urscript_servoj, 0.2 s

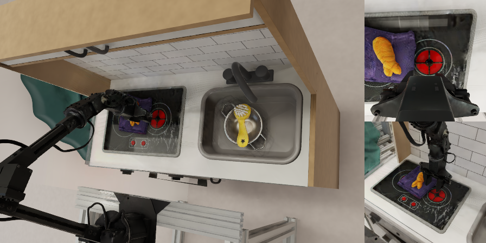R joints 4 18 30 1 44 5, 284 21 53, -2 0 -100, -3 -100 1, 33. Camera 152 -501 696, 16 52 -84, 10 -85 -51
servoj([0.0682, 0.3089, 0.5252, 0.0114, 0.7605, 0.0873])
rq_move(106)

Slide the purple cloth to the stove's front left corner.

servoj([0.1717, 0.3191, 0.5011, 0.0108, 0.7621, 0.2045])
rq_move(107)
